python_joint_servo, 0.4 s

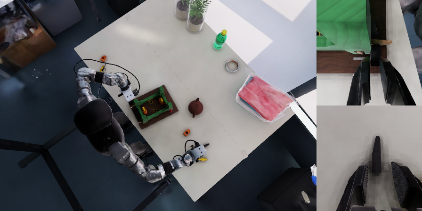R joints -15 -56 10 28 56 24 8, 342 -365 12, 79 -10 -61, -13 -99 0, 32. L joints -30 69 -40 -27 -19 27 -61, 190 91 42, -9 -59 -80, -99 16 -1, 13. Camera 107 -282 1257, 15 21 -97, 79 -61 -1
right.servo_j([-0.269, -0.978, 0.170, 0.490, 0.981, 0.426, 0.143])
right.gripper.move(0.032)
left.servo_j([-0.517, 1.201, -0.705, -0.470, -0.335, 0.475, -1.073])
left.gripper.move(0.013)

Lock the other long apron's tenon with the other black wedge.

right.servo_j([-0.270, -0.975, 0.177, 0.490, 0.976, 0.425, 0.143])
right.gripper.move(0.027)
left.gripper.move(0.000)
